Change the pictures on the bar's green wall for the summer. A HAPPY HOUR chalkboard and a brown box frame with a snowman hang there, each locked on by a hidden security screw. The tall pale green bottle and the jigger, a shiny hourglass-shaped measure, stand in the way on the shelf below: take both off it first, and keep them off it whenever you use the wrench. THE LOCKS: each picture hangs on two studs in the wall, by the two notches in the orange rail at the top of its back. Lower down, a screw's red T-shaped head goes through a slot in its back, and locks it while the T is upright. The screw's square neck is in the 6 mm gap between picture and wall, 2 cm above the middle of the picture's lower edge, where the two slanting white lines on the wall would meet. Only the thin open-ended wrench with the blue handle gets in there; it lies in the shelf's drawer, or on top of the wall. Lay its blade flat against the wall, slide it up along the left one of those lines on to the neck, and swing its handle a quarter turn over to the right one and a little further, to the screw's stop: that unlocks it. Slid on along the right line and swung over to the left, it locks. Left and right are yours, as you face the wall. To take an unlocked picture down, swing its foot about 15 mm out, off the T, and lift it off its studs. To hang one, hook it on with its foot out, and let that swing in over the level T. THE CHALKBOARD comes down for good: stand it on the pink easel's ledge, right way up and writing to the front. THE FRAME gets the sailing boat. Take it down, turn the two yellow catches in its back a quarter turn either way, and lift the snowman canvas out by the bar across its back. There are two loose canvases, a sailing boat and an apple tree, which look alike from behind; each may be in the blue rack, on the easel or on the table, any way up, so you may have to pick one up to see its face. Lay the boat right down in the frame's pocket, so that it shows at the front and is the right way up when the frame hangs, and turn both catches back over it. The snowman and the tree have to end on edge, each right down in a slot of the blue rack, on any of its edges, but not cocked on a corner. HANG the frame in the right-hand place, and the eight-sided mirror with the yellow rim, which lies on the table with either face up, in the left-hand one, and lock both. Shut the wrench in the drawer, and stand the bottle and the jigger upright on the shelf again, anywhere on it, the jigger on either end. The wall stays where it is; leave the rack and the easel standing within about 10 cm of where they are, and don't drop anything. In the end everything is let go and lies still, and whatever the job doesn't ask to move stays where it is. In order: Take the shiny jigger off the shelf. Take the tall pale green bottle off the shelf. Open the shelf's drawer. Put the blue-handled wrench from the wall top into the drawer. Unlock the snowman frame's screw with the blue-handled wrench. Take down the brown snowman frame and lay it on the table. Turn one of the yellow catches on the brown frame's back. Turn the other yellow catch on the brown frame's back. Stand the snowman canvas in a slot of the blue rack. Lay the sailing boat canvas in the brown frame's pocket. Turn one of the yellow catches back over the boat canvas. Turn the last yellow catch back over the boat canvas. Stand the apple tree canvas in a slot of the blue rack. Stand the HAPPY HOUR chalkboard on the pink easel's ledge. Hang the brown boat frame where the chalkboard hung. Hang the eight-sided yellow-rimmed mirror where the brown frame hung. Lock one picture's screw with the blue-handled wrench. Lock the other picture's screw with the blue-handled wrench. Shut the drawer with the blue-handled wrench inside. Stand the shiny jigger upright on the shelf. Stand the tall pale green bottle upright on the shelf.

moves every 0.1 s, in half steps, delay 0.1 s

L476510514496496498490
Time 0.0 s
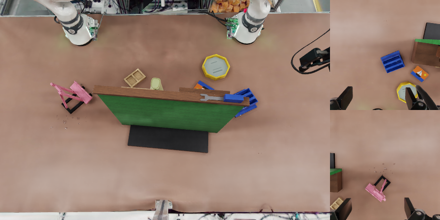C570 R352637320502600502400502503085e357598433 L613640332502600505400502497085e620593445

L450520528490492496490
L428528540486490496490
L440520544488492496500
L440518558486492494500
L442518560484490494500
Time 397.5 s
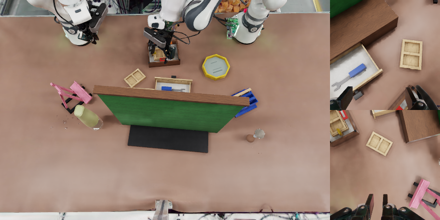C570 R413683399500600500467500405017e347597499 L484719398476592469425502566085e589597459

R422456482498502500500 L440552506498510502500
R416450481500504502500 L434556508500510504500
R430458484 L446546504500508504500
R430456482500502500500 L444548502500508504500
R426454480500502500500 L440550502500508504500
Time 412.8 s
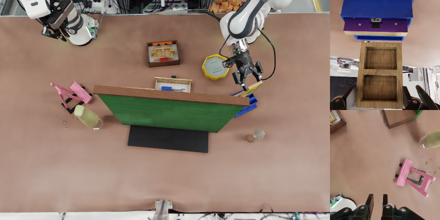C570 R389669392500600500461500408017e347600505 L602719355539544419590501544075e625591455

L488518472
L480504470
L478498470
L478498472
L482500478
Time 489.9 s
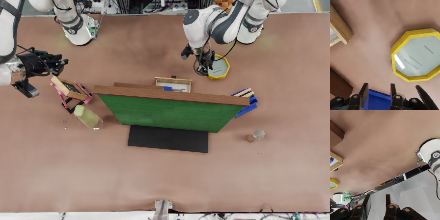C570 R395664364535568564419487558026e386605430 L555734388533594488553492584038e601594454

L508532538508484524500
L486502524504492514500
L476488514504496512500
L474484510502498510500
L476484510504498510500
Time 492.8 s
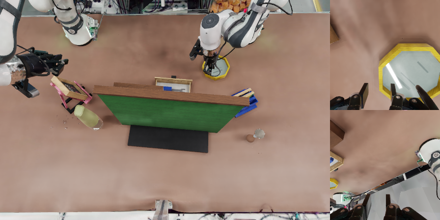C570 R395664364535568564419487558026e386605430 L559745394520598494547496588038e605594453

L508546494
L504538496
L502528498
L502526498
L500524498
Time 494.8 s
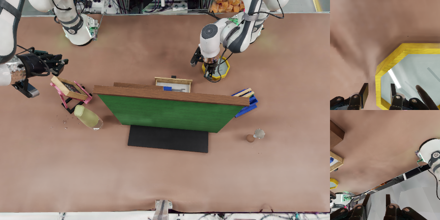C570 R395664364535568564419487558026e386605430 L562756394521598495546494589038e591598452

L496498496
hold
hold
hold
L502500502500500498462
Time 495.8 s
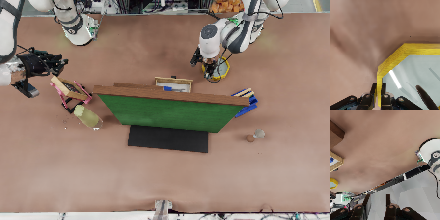C570 R395664364535568564419487558026e386605430 L561755393521598495546495589008e592597452

L502498502500500500492
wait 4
L502476502
L502454502
L500432502
L494412504
L490424508
L490444512502498506492
L492466512500498506492
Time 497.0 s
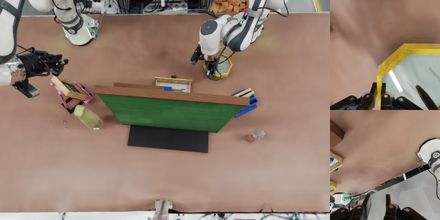C570 R395664364535568564419487558026e386605430 L562747392524597494546494589008e599595452

L496482510
L498488510
L498490510
L498490510
L498490510
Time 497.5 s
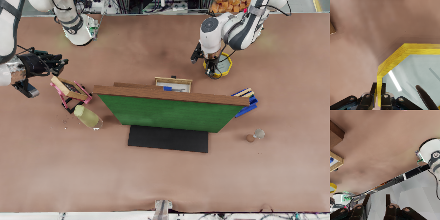C570 R395664364535568564419487558026e386605430 L561745393523597494546495589008e603594453

L500492506
L500494504
hold
hold
hold
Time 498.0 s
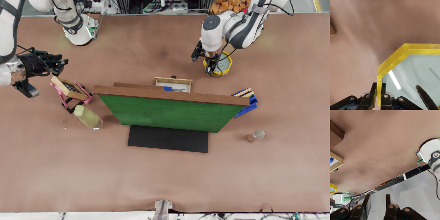C570 R395664364535568564419487558026e386605430 L561744394521598495546495589008e607593453

L500502496
L500502496
L500502496
L500502496
L500502496
L500502496
L500502496
L500502496
L500502496
L500502496
L500502496
L500502496
L490458476484498504492
L478416456468494508492
L466374446458490514492
L458346448456488522492
L458332454456488526492
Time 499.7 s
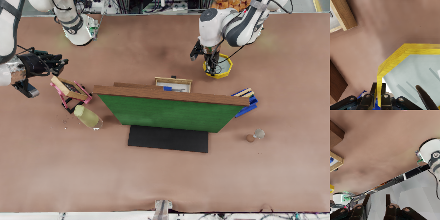C570 R395664364535568564419487558026e386605430 L559735386522595477544511589008e613592453

L462330454454488526492
L466334452454488526492
L468338450452490524492
L466346444448490522492
L464350438444490522492
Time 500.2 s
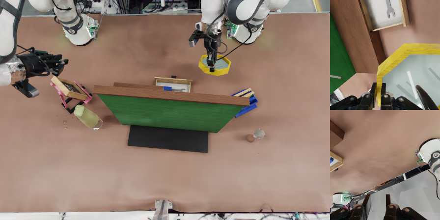C570 R395664364535568564419487558026e386605430 L550703373512583446533548581008e634592457

L458356430436488522492
L454362424430486522492
L447372416424484524492
L441382408420484524492
L433396398418484524492
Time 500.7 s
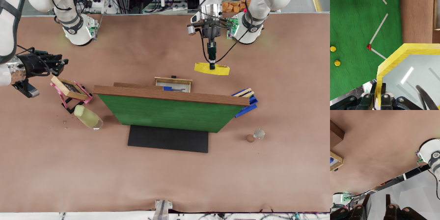C570 R395664364535568564419487558026e386605430 L544678359508555417517582555008e634592461

L427410392416482523492
L433444394438486514492
L439472400458490508492
L455498404480496502492
L471504406490498498492
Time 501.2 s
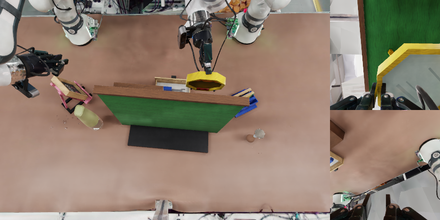C570 R395664364535568564419487558026e386605430 L535662342512515402501599515008e617591458

L484506432
L490510458
L490510480
L490512492504504498492
L492514494506504498492
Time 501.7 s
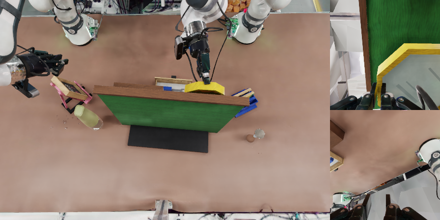C570 R395664364535568564419487558026e386605430 L533661332514510402500599510008e608592455

L492514494506504498492
L496512494
L498508494
L498504496
hold
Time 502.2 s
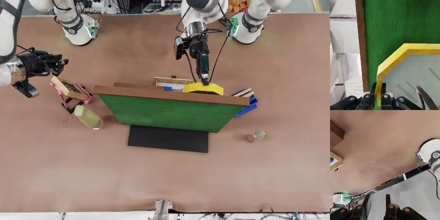C570 R395664364535568564419487558026e386605430 L532663332513513402500599513008e608592455

hold
hold
hold
hold
hold
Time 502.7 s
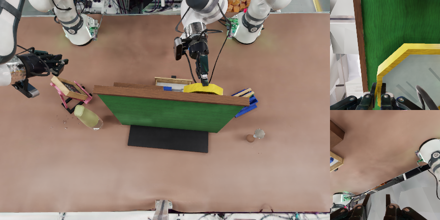C570 R395664364535568564419487558026e386605430 L532663331513513402502599513008e607593455

L502502496
L500502490
L500502488
L500502484
L498502482
L498502484
L498500482
L498500482
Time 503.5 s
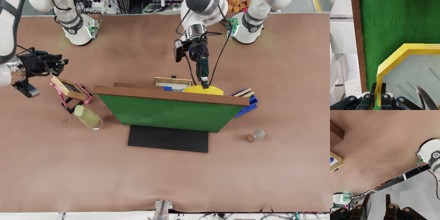C570 R395664364535568564419487558026e386605430 L532663329513513402501599513008e606593454

L498500484
L498500484
L496500482
L496500484
L496500484
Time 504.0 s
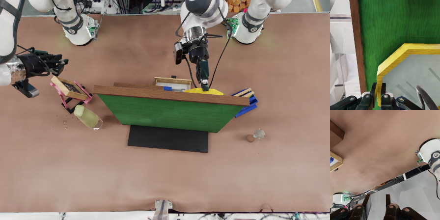C570 R395664364535568564419487558026e386605430 L532663326513513402501599514008e605593453

L498502484
L498500484
L498500486
L498500486
L496500488
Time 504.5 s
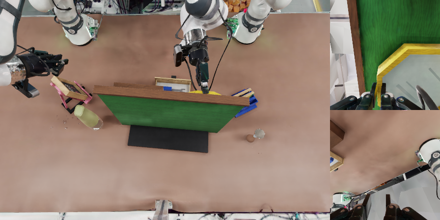C570 R395664364535568564419487558026e386605430 L532663324513513402502599514008e604594453

L496500488
L500500500
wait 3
L500500498
L498500494
L498500492
L498500490
L498500486
L496500484
L496500482
L496500480
L500500500
hold
L502500502
hold
L500500500
L500500496
L500500494
L500500492
L498500490
L498500486
L498500484
L496500482
L496500480
L496500476
L496500476
L496500476
L496500476
L496500476
L496500476
L496500476
L496500476
L496500476
L496500482
L496500488
L498500494
L498500500
L498500504
L498500510
L498500510
L498500510
L498500510
L498500510
L500502510
L500502510
L504502508
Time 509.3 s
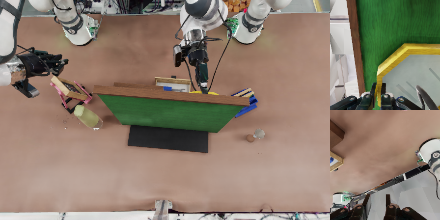C570 R395664364535568564419487558026e386605430 L531663324512513402502599513008e603594453

L506500506
L506498504
L506496502
L504496502
L504496502
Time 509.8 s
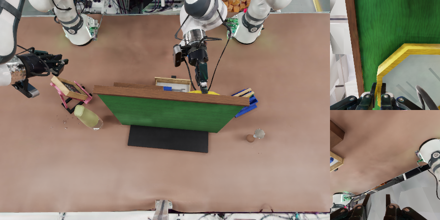C570 R395664364535568564419487558026e386605430 L531664324513513402502599513008e603594453

L502496502
L502496502
L502498502
hold
hold
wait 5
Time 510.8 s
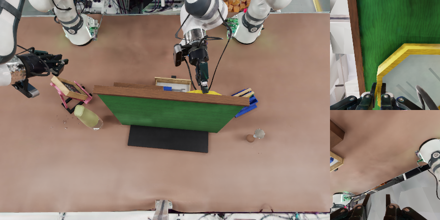C570 R395664364535568564419487558026e386605430 L531663325513513402501599513008e604594453

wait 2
L498502498
L500506498
L500510498
L498512498
L498514498
L498514496
L496512496
L496510494
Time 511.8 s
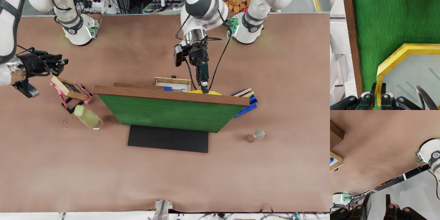C570 R395664364535568564419487558026e386605430 L532665325513513402502599514008e604594453

L494508494
L494506494
L494508494
L494508494
L494510494
L494510494
L496512494
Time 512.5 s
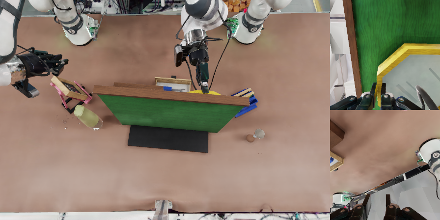C570 R395664364535568564419487558026e386605430 L532665325513513402501599513008e604594453

L496510494
L496510494
L496508494
L496508494
L496510494
L496510494
L498512494
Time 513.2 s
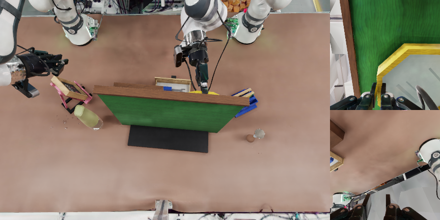C570 R395664364535568564419487558026e386605430 L532666325512513402501599513008e603594453

L498514494
L498514494
L498516494
L498518494
L498518494
L498518494
L498518494
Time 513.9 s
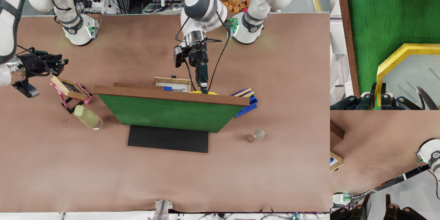C570 R395664364535568564419487558026e386605430 L532666325512512401501599512008e602594452

L498518496
L498518496
L500500500500500500492
hold
hold
hold
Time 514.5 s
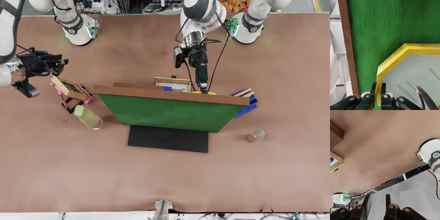C570 R395664364535568564419487558026e386605430 L532667325512511401501599512008e602594452

L500494502
L500492502
L500490502
L500490502
L500492504
L502492508
L502492510
L502494512
L502496516
L502496518
L502496518
L502496518
L504496518
L504496518
L504496518
L500500500
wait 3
L500502500498500500492
L500502500494500500492
L500504500492500500492
L500504500488500498492
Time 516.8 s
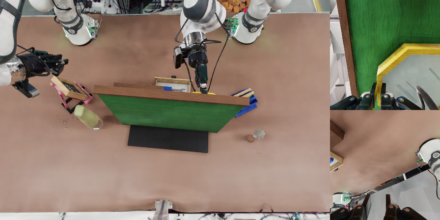C570 R395664364535568564419487558026e386605430 L531667325512512401500599512008e601594452

L500504500488500498492
L498504498490500496492
L498504498492500496530
L498504498494500496530
L498504498494500496530
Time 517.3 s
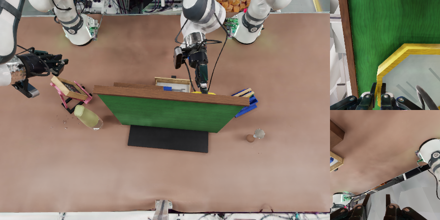C570 R395664364535568564419487558026e386605430 L531667325512509401499600509014e601594452

L500506498494500496519
L502512494496498496506
L504514494
L500512492
L498508494
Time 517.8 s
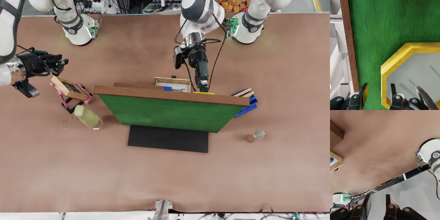C570 R395664364535568564419487558026e386605430 L532667325513507401501600507038e600595452

L498504494
L498500494
L496496494
L496496494
L498496494
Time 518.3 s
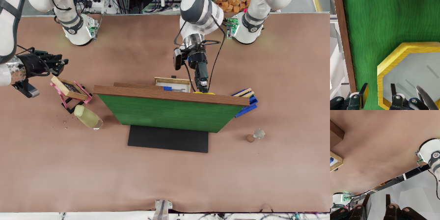C570 R395664364535568564419487558026e386605430 L532668325513506401501600506038e599595452

L500500496
hold
hold
hold
hold
hold
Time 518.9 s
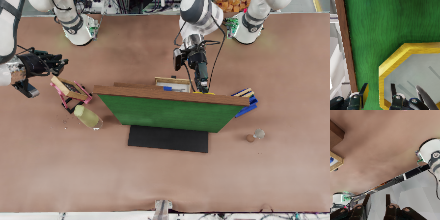C570 R395664364535568564419487558026e386605430 L531668325513506401501600506038e599595452

hold
L494500526
L492498548
L492498578504498504500
L503498604508494508500
L527504626522478528500
L547508640534464544500
L559510644542452560500
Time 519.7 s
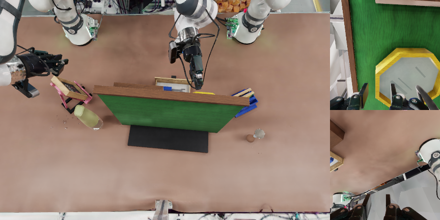C570 R395664364535568564419487558026e386605430 L528670336517512402494599511038e600594454

L563514642546448568500
L555520640546442572500
L543526638544438574500
L525530638542434574500
L507534638540430572500
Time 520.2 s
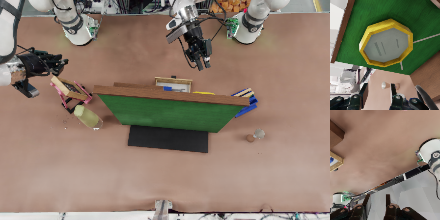C570 R395664364535568564419487558026e386605430 L535675359536550421446580526038e610592459

L491540634536426570500
L479544628534424570500
L467552616532420568500
L455558606532416566500
L443568584532412566500
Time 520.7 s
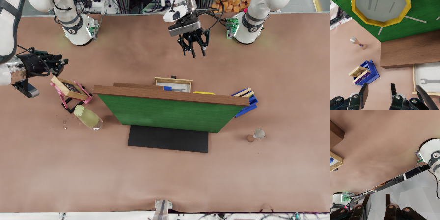C570 R395664364535568564419487558026e386605430 L530685382533584457407537499038e611591459

L432578566530410564500
L424592540530406560500
L418602522528402558500
L416612503528400554500
L418618486528398552500
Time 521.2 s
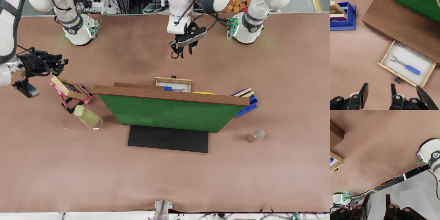C570 R395664364535568564419487558026e386605430 L515701389510599487415502447038e605593456

L424624470528396548500
L428626456528396546500
L434626444528398542500
L438624434526402540500
L442626446522422530500
